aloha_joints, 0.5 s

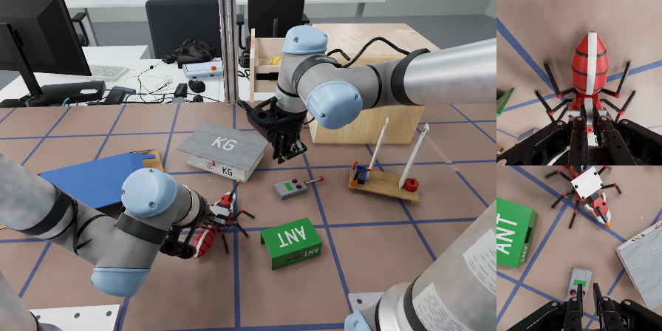R joints 105 -95 123 -129 -89 -107, 408 -122 173, 16 7 -98, 82 54 17, 17. L joints -120 -96 -152 11 93 -186, 302 59 64, 48 -21 -85, 40 92 0, 11. Camera -168 -14 644, 76 -4 -65, -5 -100 -1
[-2.090, -1.684, -2.660, 0.187, 1.629, -3.239, 0.13, 1.835, -1.650, 2.144, -2.244, -1.558, -1.874, 0.19]

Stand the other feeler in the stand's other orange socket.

[-2.090, -1.684, -2.660, 0.187, 1.629, -3.239, 0.00, 2.048, -1.498, 2.181, -2.517, -1.483, -2.228, 0.20]
